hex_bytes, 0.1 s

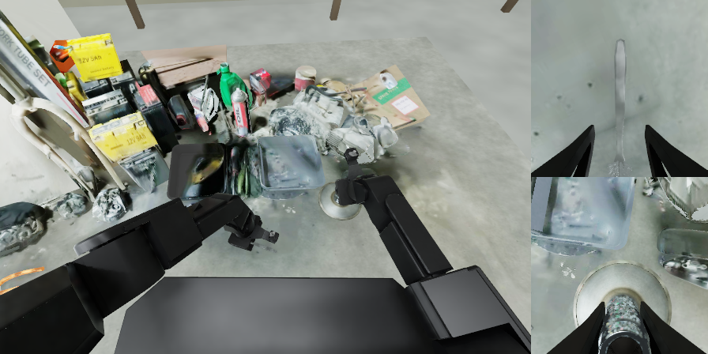R 224 600 332, -10 87 49, 98 -1 20, 34. L -47 751 229, 20 98 -8, -34 -1 -94, 49. Base. Camera 780, 0 85 53, 100 0 0

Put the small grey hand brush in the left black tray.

800800800800800800FFF7F5800815800800800830800800800
